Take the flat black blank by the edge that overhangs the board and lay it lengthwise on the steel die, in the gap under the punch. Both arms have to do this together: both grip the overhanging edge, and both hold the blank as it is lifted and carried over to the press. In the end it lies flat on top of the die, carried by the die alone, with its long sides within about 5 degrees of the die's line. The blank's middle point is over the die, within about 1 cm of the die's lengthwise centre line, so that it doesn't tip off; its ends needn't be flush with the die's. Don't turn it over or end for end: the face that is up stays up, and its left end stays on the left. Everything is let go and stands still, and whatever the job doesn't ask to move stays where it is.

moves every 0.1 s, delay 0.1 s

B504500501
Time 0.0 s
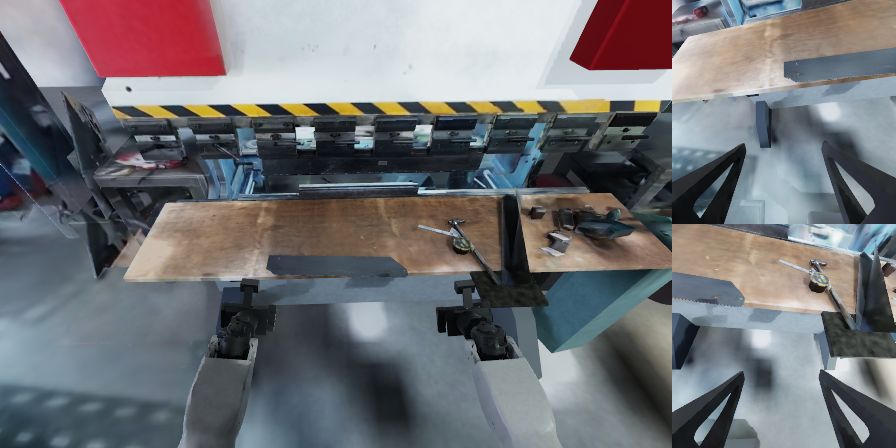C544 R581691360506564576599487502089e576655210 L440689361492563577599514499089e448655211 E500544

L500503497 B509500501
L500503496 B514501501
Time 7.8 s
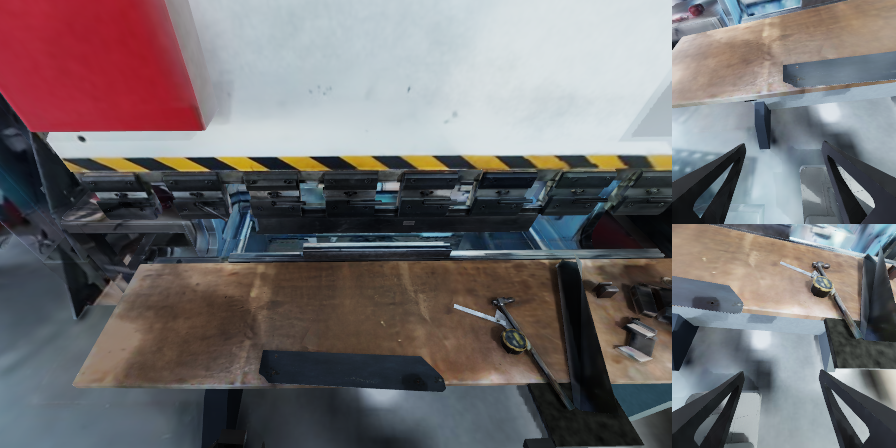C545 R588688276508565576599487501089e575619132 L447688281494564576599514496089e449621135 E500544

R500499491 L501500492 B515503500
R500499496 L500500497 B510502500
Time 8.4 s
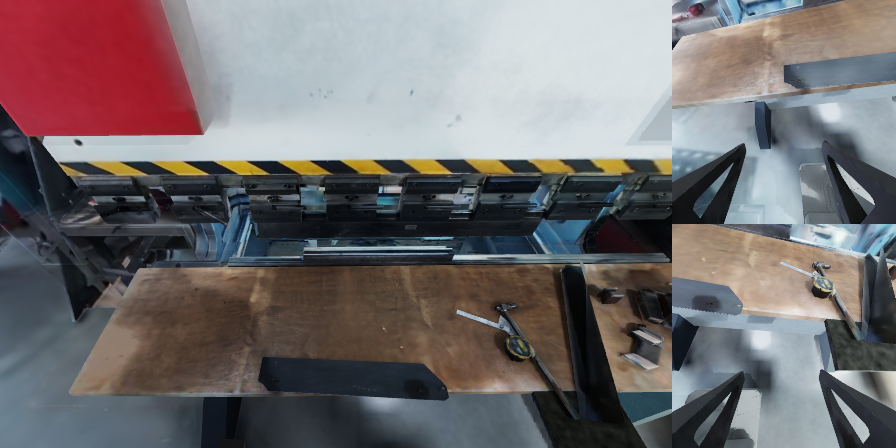C544 R594688280507565576599487503089e583617136 L453688282492565576599514498089e458619137 E500544

hold
hold
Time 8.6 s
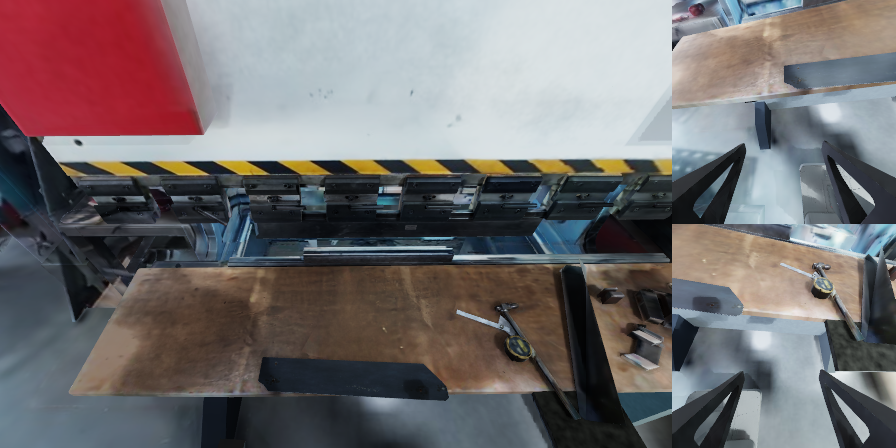C544 R594688280507565576599487503089e583616136 L453688282492564576599514498089e458619137 E500544

hold
R497499504499498498460 L501499503499503502460
R495498507498496497460 L502498506498505503460
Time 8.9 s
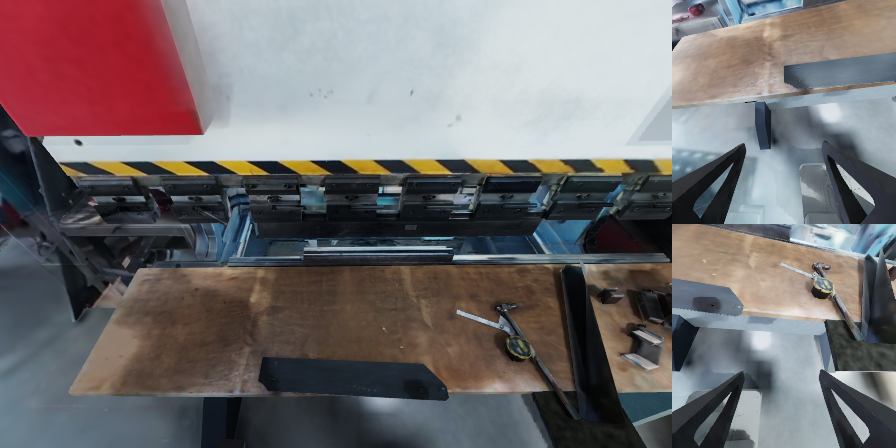C544 R594688280507565576599487502082e583616136 L453688282492564576599515498082e458619137 E500544

R490496516496491494460 L506496515496510506460
R485495522494486491472 L508495523494514508472
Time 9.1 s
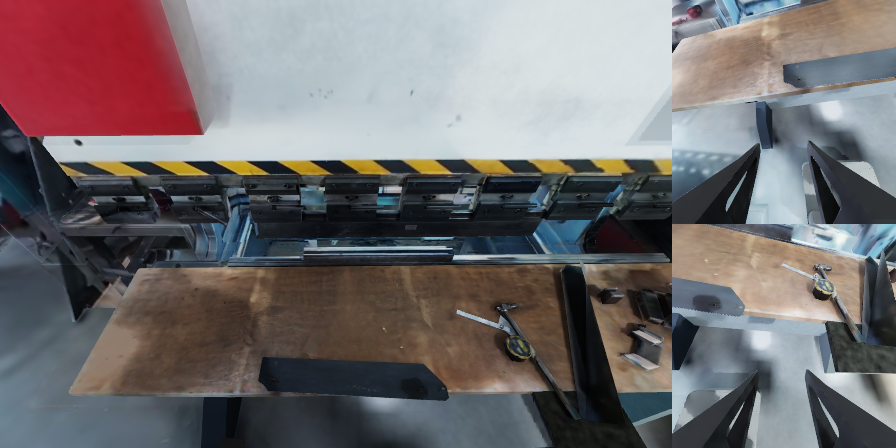C544 R593688281506566575599485505047e585617137 L454688282493566575598517494047e456620138 E500544

R480492532492481489487 L511492533493519510487
R479492537491478487500e553524542 L510491538492521512500
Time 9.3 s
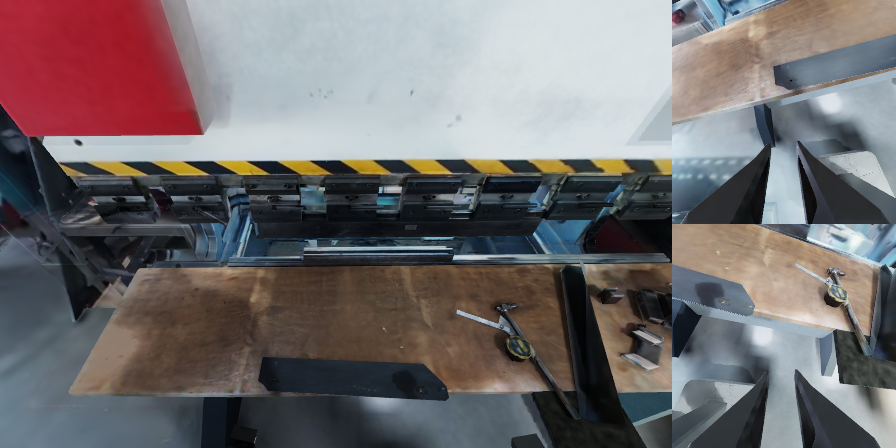C544 R589687285502569572597481517028e591620141 L456687286497570572596522483028e449623142 E500544

R477492541491476485500 L510492542491524514500
R477491544492475484500 L512493545491526515500e426521575
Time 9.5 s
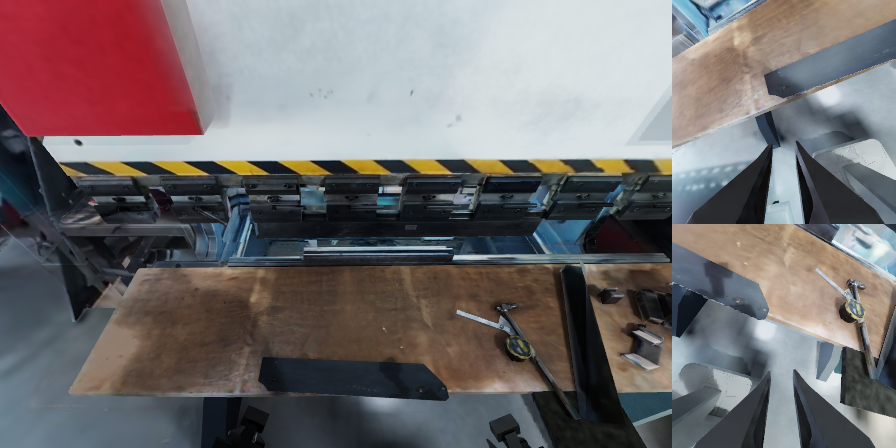C544 R583686291496574567591475533026e601624149 L459686292501573568591527469026e439627150 E500544

R476494544491474483500e570520579 L512495548490528517500e423517589
R475496546489472481500e572517596 L512496551488530519500e420512605
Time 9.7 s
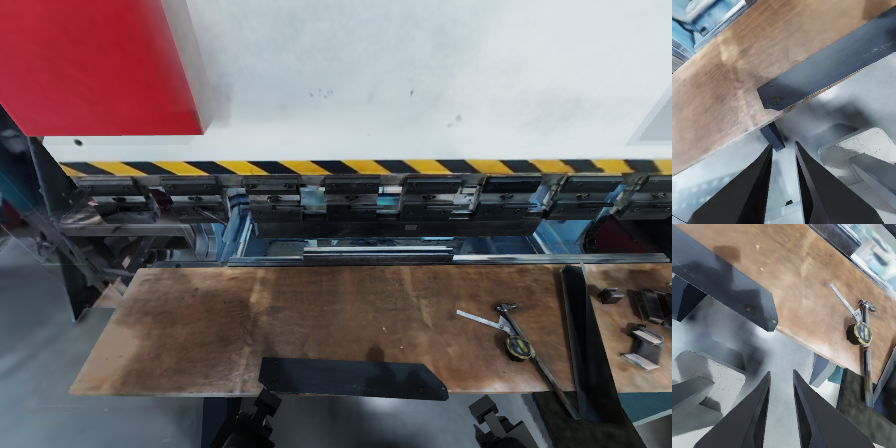C544 R578685297492577563584471546026e610628159 L462684299506576564585531456026e429630160 E500544

R473498551488470479500e570514612 L511500555487532521500e428509615
R472500555487467477500e547521616 L511501559485534523500e443510622
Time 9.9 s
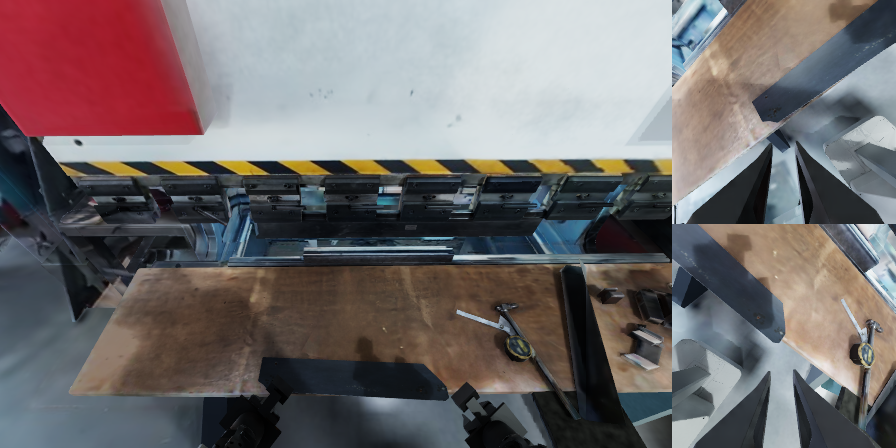C544 R573684301489580559575468557026e618630169 L465684304509579560577533445026e421632170 E500544

R470502560485464475500e537520627 L511503565484537526500e448505634
R468503566484461473500e534515643 L510504570483540528500e451498647
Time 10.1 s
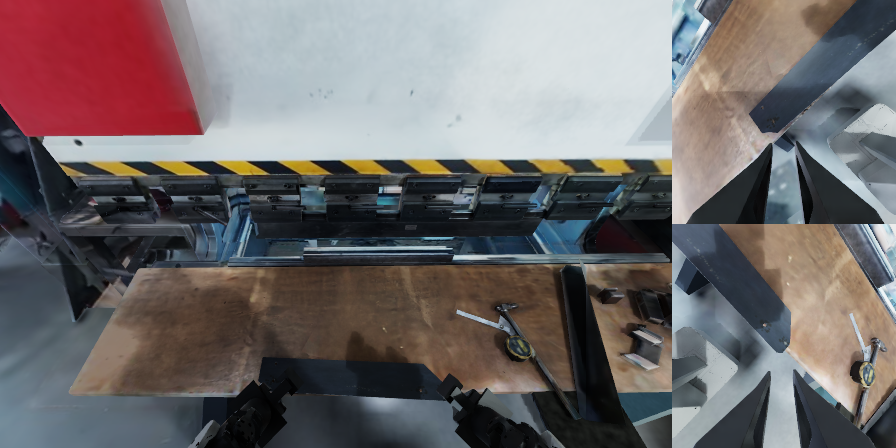C544 R569685306487583554566466567026e622633178 L468685308511582556568535435026e415634180 E500544

R467506570483459471500e530509654 L509508574481542530500e456492655
R468508575482456468500e523505663 L506510578480544533500e464488662
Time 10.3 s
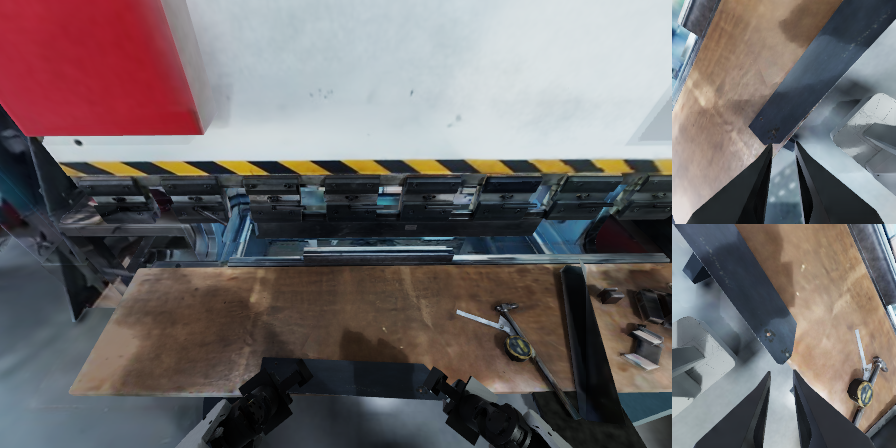C544 R564686309485586550556466575026e624635188 L471685313513585551558535427026e412635189 E500544

R472511578482455466500e514502664 L502513580480545534500e473485661
R475514580482454464500e504499664 L499516582479546536500e482483660
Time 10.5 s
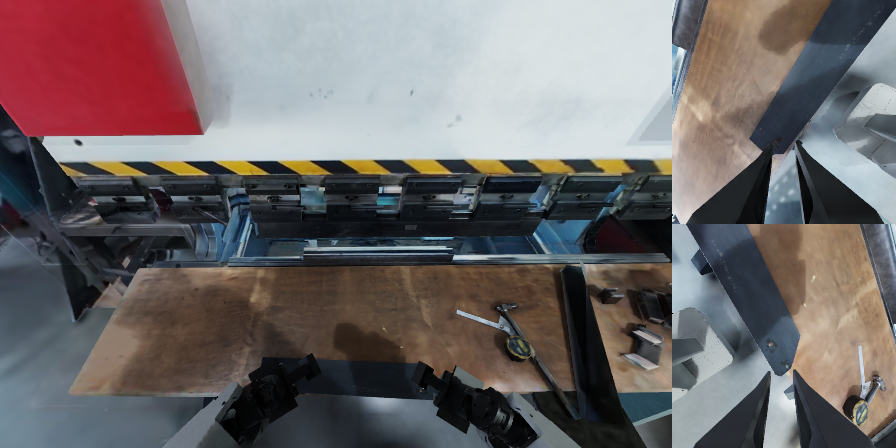C544 R560687313484588545547467582026e626636197 L474687317515587547549535420026e410636198 E500544

R480516579483458466500e496499651 L494517580481542535500e490484647
R486517578485461467500e488499639 L489518577482538534500e497485635
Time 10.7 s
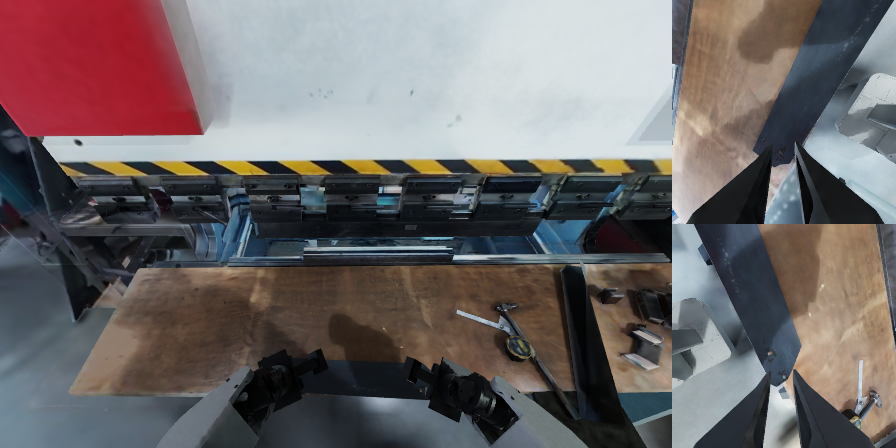C544 R556689317484590540537468587026e626638205 L477688321515589542539534414026e409636207 E500544

R493515573487467470500e484500620 L484516571485532531500e501487617
R498513566489473473500e481500601 L481514564487527528500e505489599
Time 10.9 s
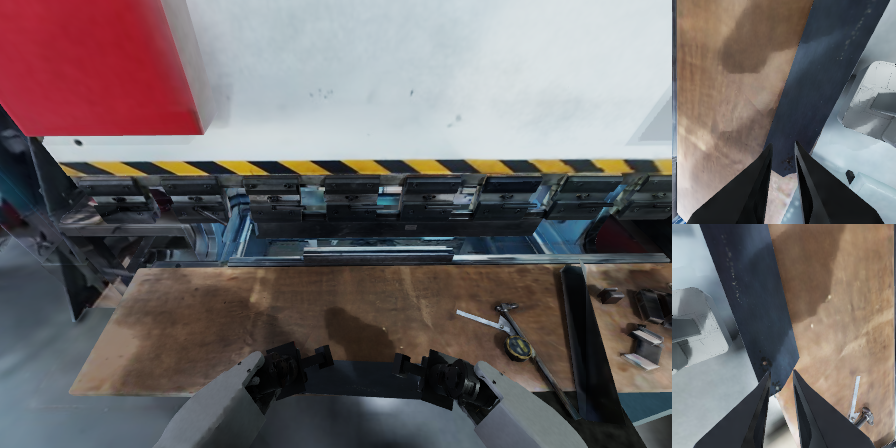C544 R554691321485592535526469591026e625639214 L479690325514591538528533410026e409636216 E500544

R502509557492479477500e483499583 L479509555489521524500e505489582
R503504546494484481500e486498565 L480505545492516520500e504490564
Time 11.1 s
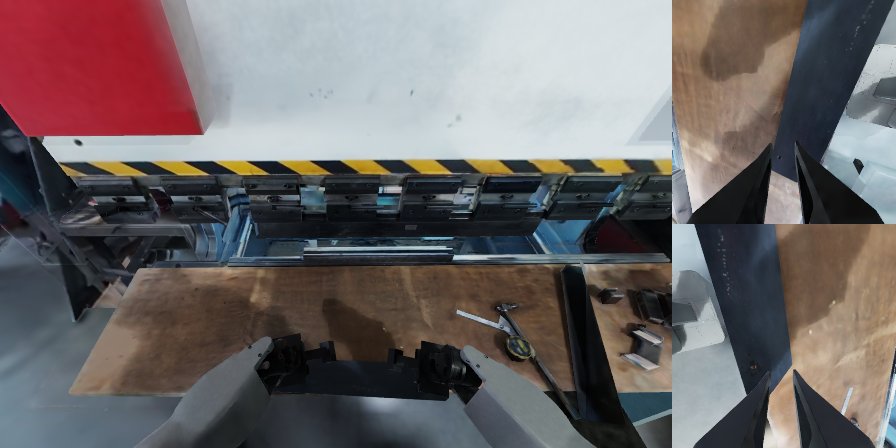C544 R553693326490595531515471595026e624639223 L478692330510594533517531406026e409636225 E500544

R503500535496489486500e490497547 L483501535494510514500e503491547
R504497525499495492500e494497529 L487498524497506509500e501494530
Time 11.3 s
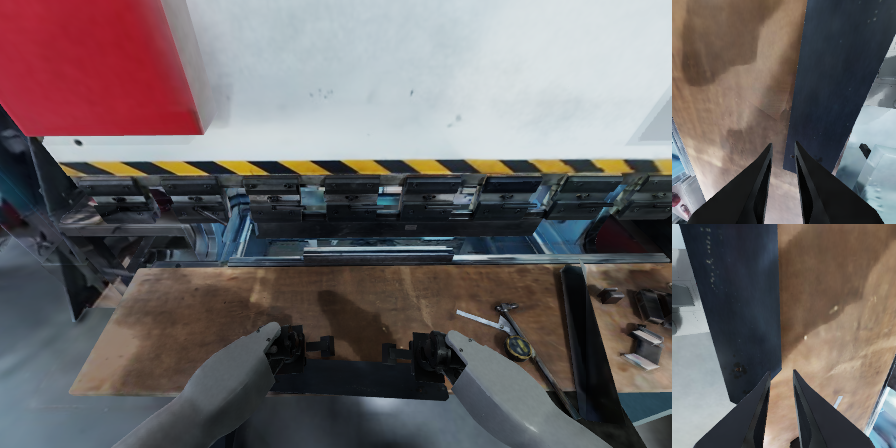C544 R553695332496596526504474596026e622639232 L476694335504596528506528404026e409635233 E500544

R503495514 L494496513500501503500
R502499503 L498498503
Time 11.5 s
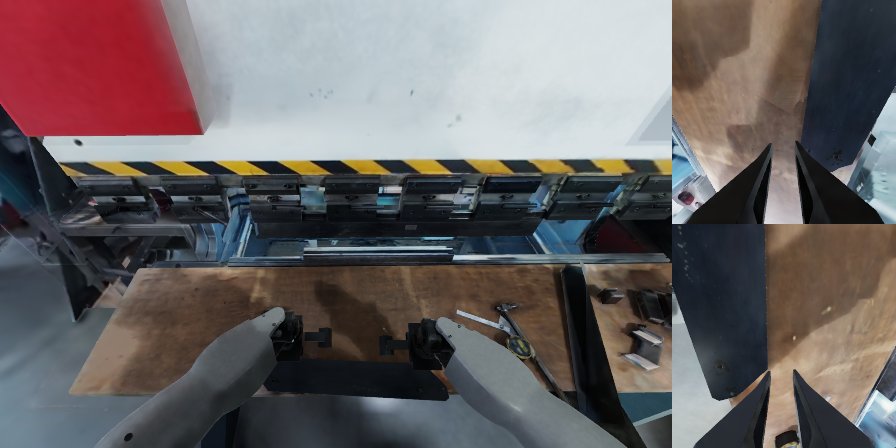C544 R554694337500597526500474597026e621638238 L473693341499596527502527404026e409633239 E500544

R501501499 L500504496
R501501499 L501503496
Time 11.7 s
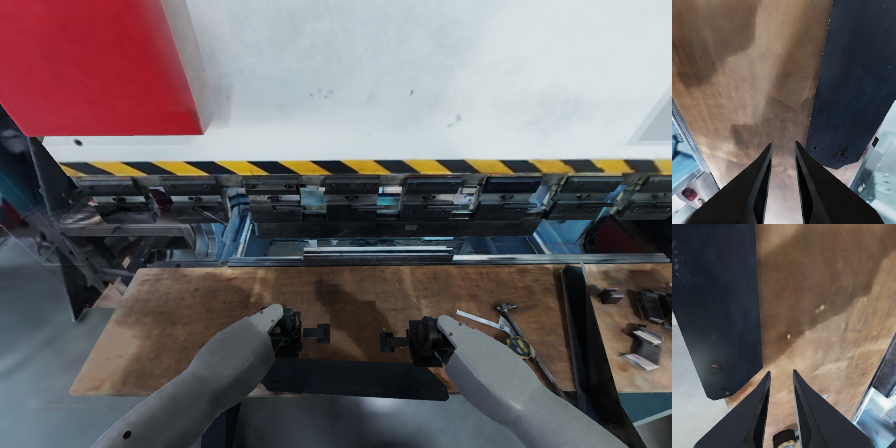C544 R554693338500596527500473596026e621638238 L472692342499596527502527404026e409633239 E500544

L500501498
hold
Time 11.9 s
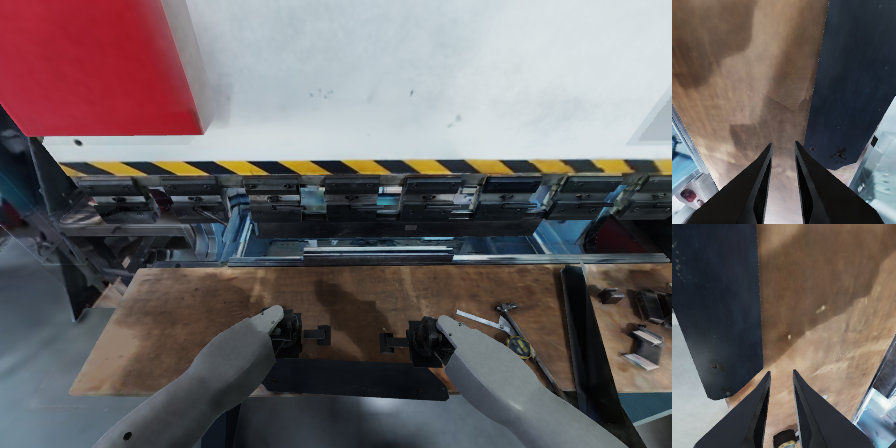C544 R554693337500596527500473596026e621639238 L472693341499596527502527404026e409633239 E500544

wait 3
R501504501 L500504500
R501508503 L500508501
R500513504 L501513501
R501517504e485509494 L501517501
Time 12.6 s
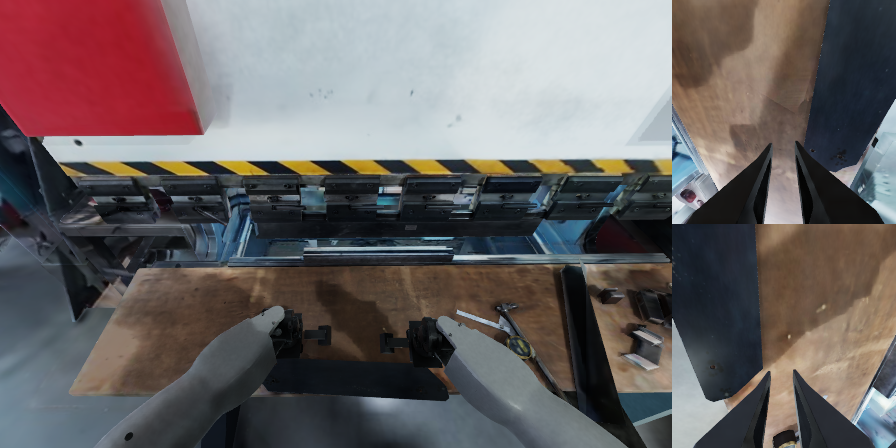C544 R555695338501596527500473596026e620639238 L473694342499596527502527404026e410634239 E500544

R498517503e482510492 L501518500e514510492
R495518500499499501500 L501517499e515511491
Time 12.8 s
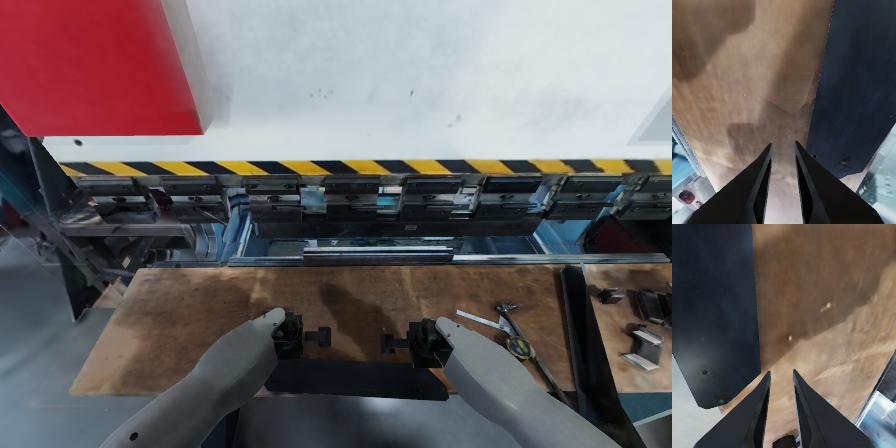C544 R555698339501596527500473596026e618640237 L473697342499596527502527404026e412635238 E500544

R497516500 L503517497
R499514501 L502515498
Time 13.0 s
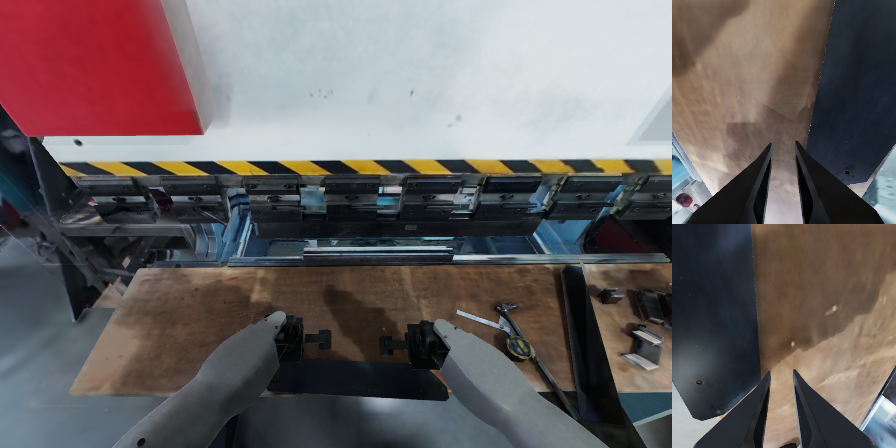C544 R554701339500596526500474596026e616641236 L473700342499596527502527404026e414637237 E500544

R499511500 L501511500
R498509500e489505495 L500508501
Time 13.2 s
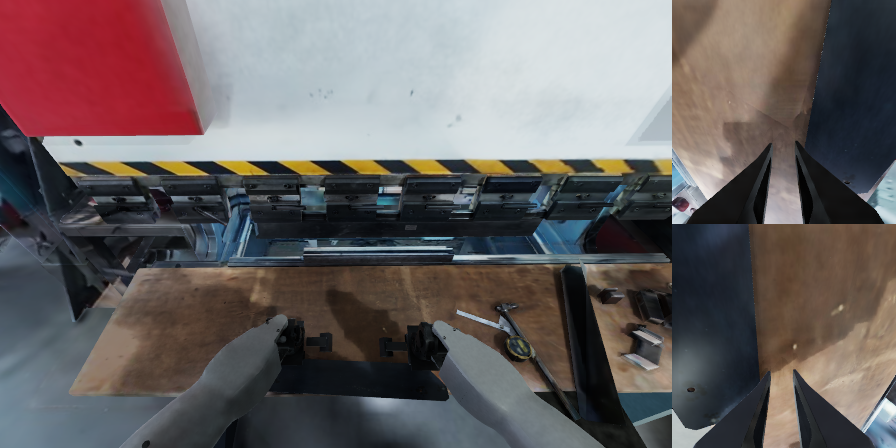C544 R555703339501596526500474596026e615642235 L473703341499596527502527404026e415638236 E500544

R498506500e490505495 L501505501
R496508498 L501504500
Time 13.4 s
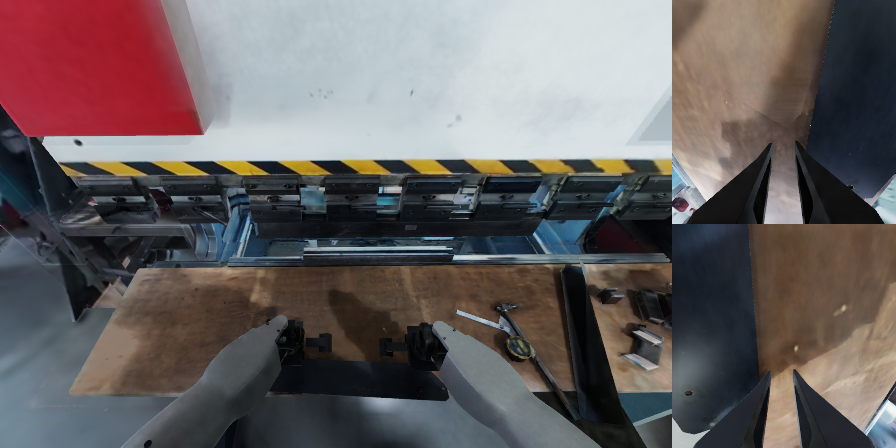C544 R555704339500597526500474597026e614642235 L473704342499596527502527404026e416638236 E500544

R497506499 L500502500e506504497
R498506500 L501502500e506504497
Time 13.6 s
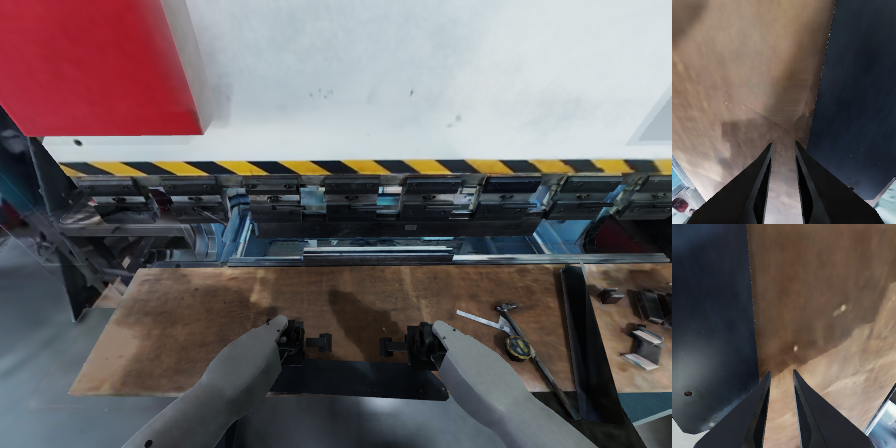C544 R555704340500597526500474597026e613643234 L473704342499596527502527404026e416638236 E500544

R498506499 L503504498
R498506499 L501502499
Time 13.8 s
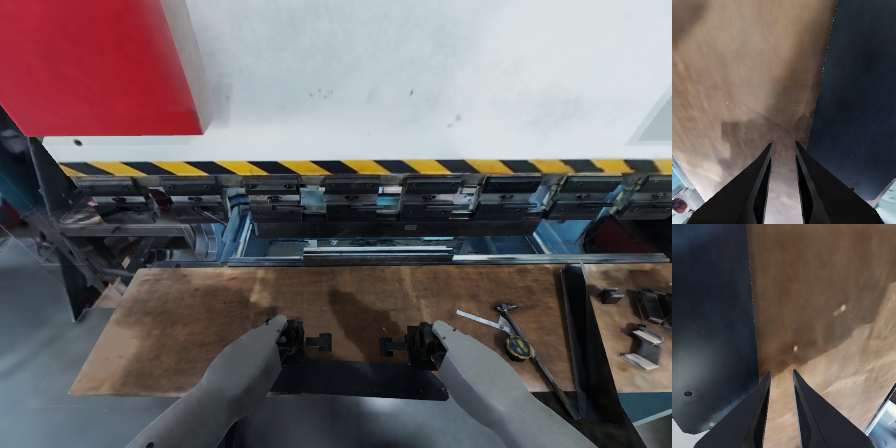C544 R555704340500597526500474597026e613643234 L473704342499596527502527404026e417639235 E500544

R498506500 L501502500
R498506500
R498506499
R498506500
R498506500
R498506499
R498506499
R498506500
R498506500
R498506499 L500503500
R498506499 L500504500
R498506500 L500504500
R498506500 L500504500
R498506499 L500504500
R498506500 L500504500
R498506500 L500504500
R498505500 L500504500
R498506499 L500504500
R498506499 L500504500
R498506499 L500504500
R498506500 L500504500
R498506499 L500504500
R498506500 L500504500
R498506500 L500504500
R498505498 L500504498
R498504497 L500505495
R497505495 L499505491
R497505493 L499505486
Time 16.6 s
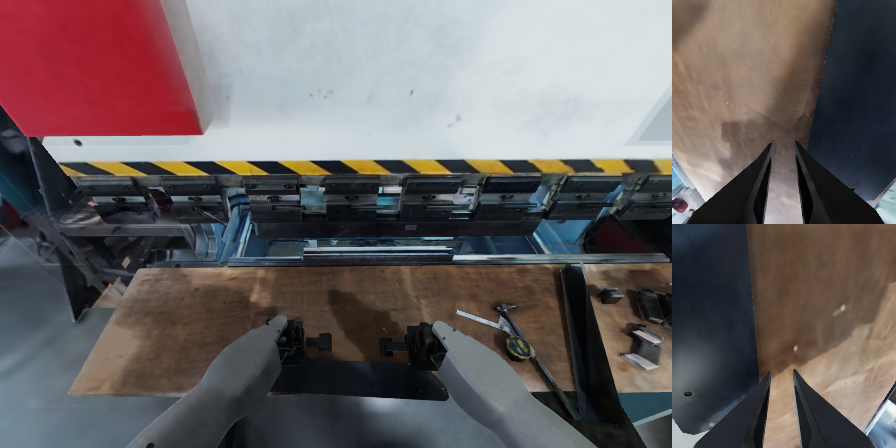C544 R555704340500596526500474596026e613643234 L473704342499596528502528404026e417639235 E500544

R497505491 L499505482
R497505489 L498506478496500500500
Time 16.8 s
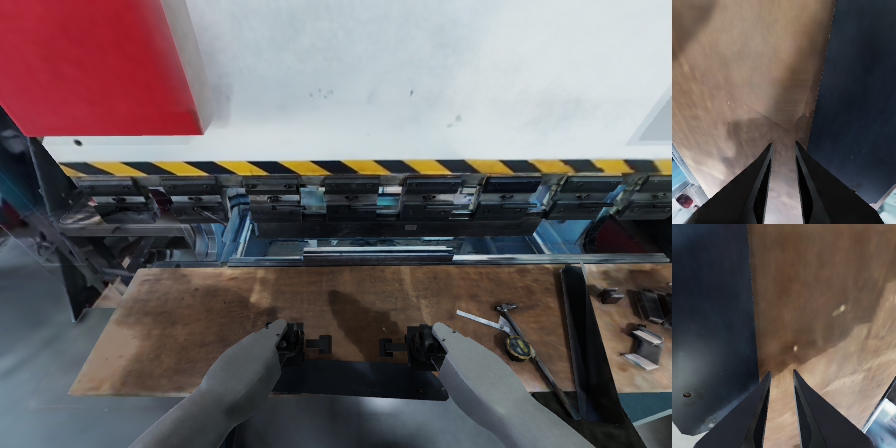C544 R555704340500596528500472596026e613643233 L473704342499595531501531405026e417639233 E500544

R497505488e495504490 L500505477496500499500e500503484
R497506487e494504490 L499505478496500499500e501503484
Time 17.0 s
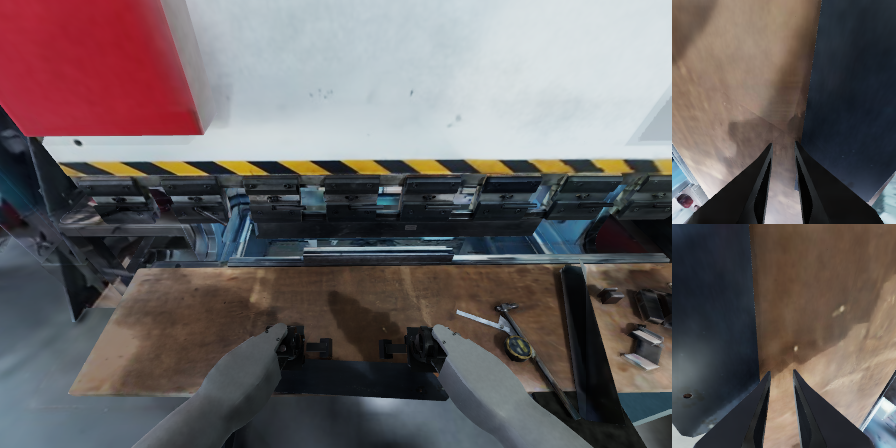C544 R555704339500596529500471596026e613643232 L473704339500595531501531405025e416639231 E500544

R496506488 L499506481496500500500
R496506489497499500500 L499506485496500500500
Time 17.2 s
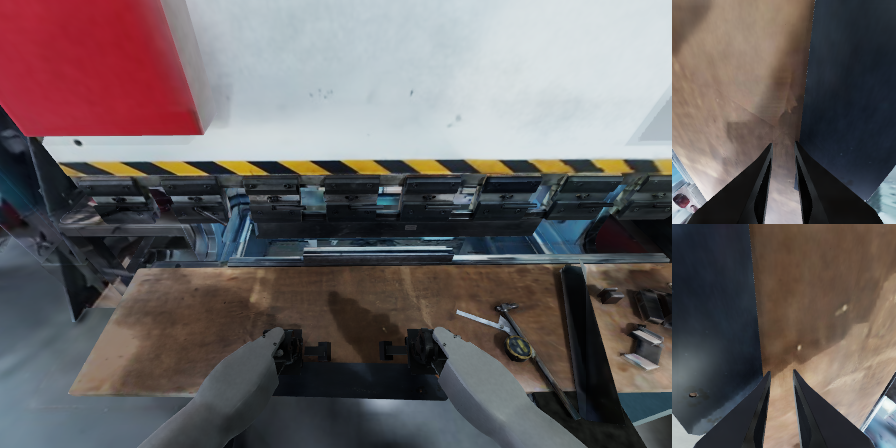C544 R555704338501596529500471596026e612644231 L473704337500595531502531405025e416640229 E500544

R497503490497499500500 L499503487496500500500
R497499490497499500500 L500500487496500500500
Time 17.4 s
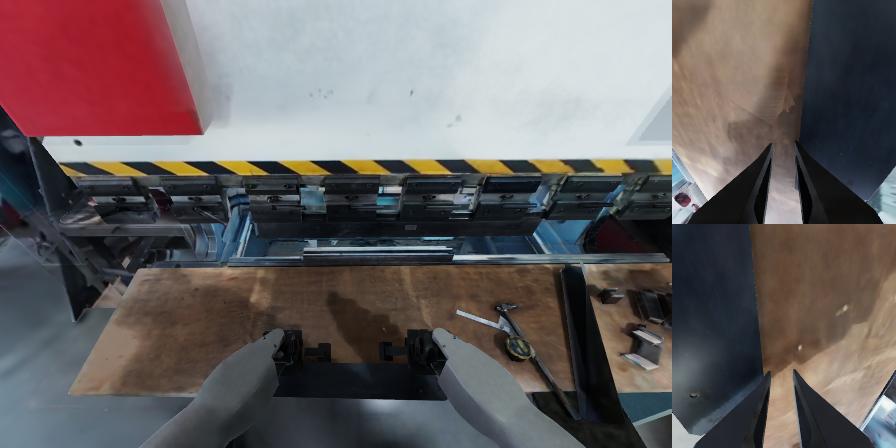C544 R555704338501596529500471596026e612644230 L473704337499595531501531405025e416640228 E500544

R497493488502499500500e500502485 L501493485501500500500
R498487487507500501500e501502475 L501486485506500500500e496501475
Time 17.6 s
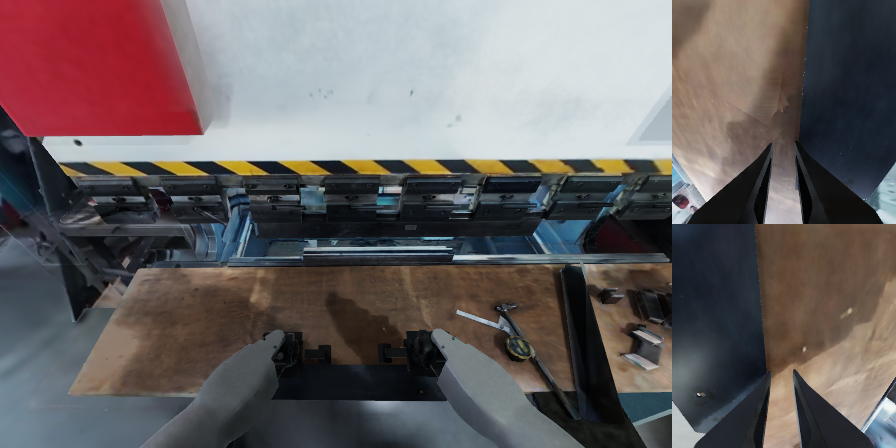C544 R554703336501596528499472596026e612644229 L473704335499595530501530405025e416640227 E500544

R498486480517500501500 L498485479516499500500e495501452
R499487476524500500500 L500484475523500499500
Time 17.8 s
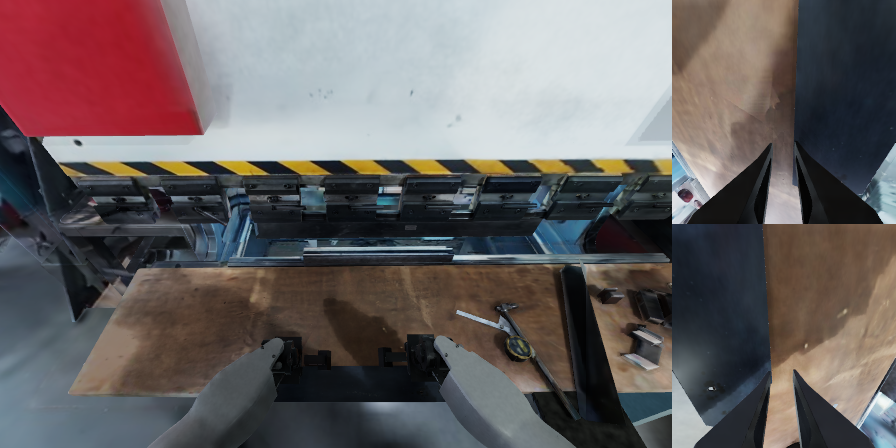C544 R553701334499594535499465594026e612644224 L473702332499594535501535406025e415640222 E500544

R502490468528500500500e504496426 L500486468529500500500e496495425
R503492463530500500500e499493418 L499487461531500500500e501492416
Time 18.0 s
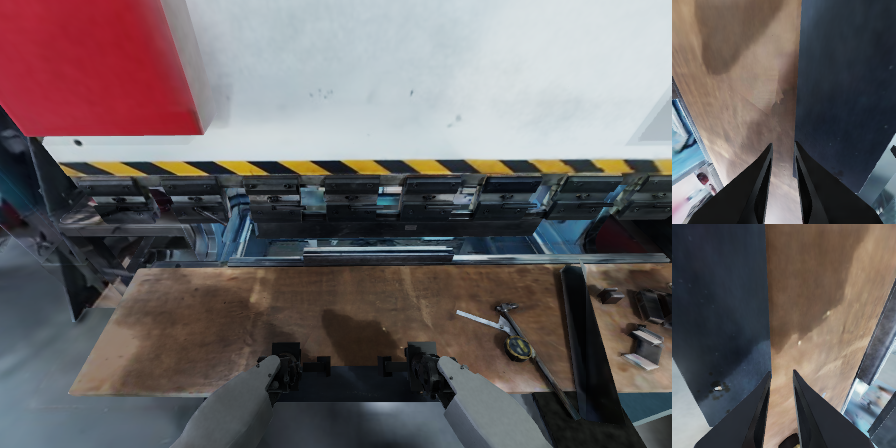C544 R552698331498587549498451587026e614644215 L473699330500588548501548413025e415640213 E500544

R502491462534501500500e493489413 L498488459535499500500e508489409
R500490458537500500500e488486409 L498486457540499500500e514486405
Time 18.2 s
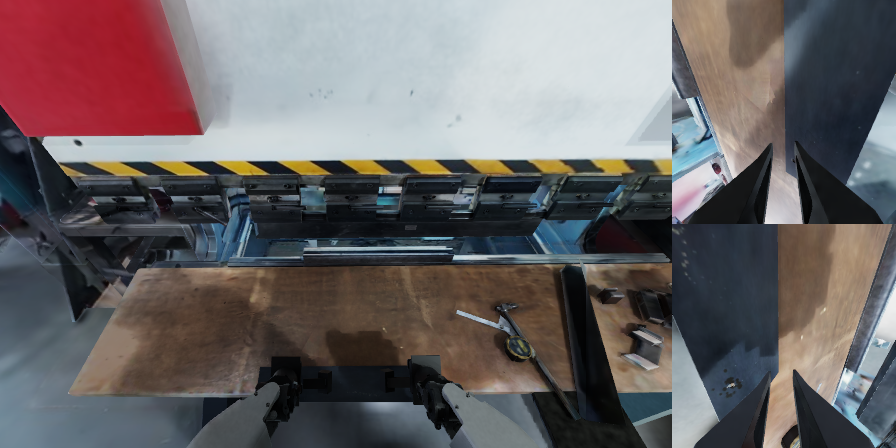C544 R553697327499579561498439579026e614643205 L473699326499580560501560420025e414639204 E500544

R499492452540500500500e484482408 L500486451543500500500e520484404
R498493448543500501500e479480411 L501487446546500500500e526482405
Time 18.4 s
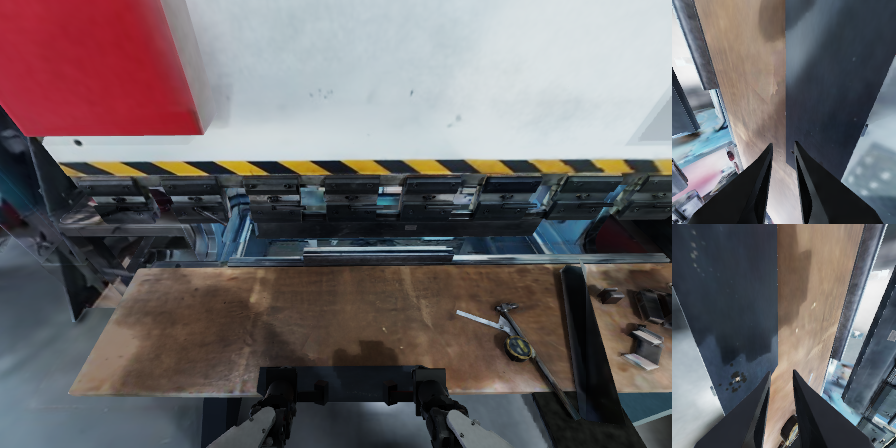C544 R554696324500568573499427568026e613642195 L472697323498569572501572431025e415638194 E500544

R498496445544499501500e475480418 L501490441548500500500e530482412
R498498443545500500500e471482430 L501492440547500500500e535484422
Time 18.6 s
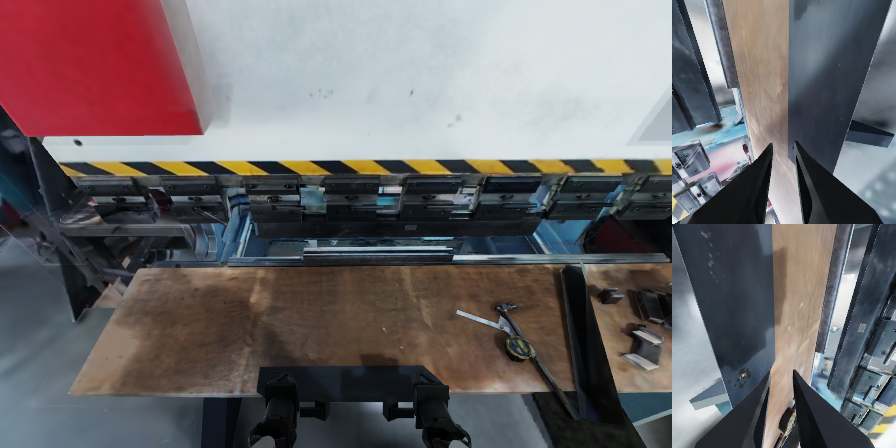C544 R553693320499553585499415553026e611640185 L473695319499555584500584445025e418637185 E500544

R500502452534500500500e476486447 L498496448537499500500e530487440
R499504453533500500500e473490458 L498500449536499500500e533491452
